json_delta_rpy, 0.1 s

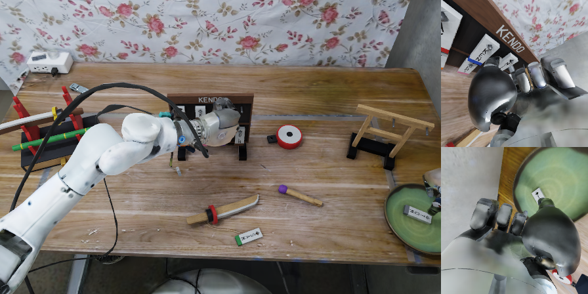R 403 -570 93, -3 -8 -100, -93 37 0, 38, tips 29 -135 247, 29 -183 246, 29 -143 144, 51 -138 138, 63 -148 117. L 610 -31 195, 93 -2 -37, -1 -100 2, 23, tips -41 154 228, -42 188 229, -14 157 133, 6 160 130, 24 168 117. Camera 32 -28 877, 57 0 -82, -1 -100 0

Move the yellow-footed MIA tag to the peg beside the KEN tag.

{"right": {"grip": 0.43}, "left": {"position": {"x": -0.4, "y": 0.0, "z": 0.0}, "grip": 0.07}}
